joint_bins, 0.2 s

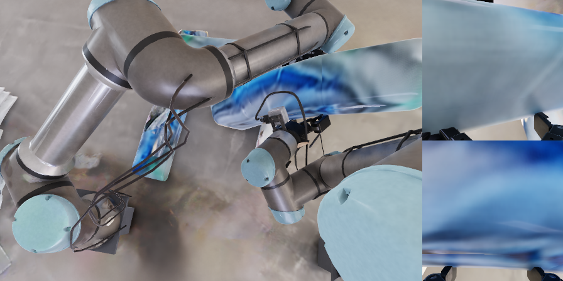R joints 126 -58 142 -199 -147 183, 391 -204 246, 68 -53 -50, 0 -68 73, 88. L joints 44 -31 47 -85 -128 -11, 499 -187 245, -64 -22 -73, 28 82 -49, 87. Camera 80 34 937, 27 6 -96, 15 -99 -2

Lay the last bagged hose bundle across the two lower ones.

129 125 128 143 127 143 255 127 129 130 125 124 130 255
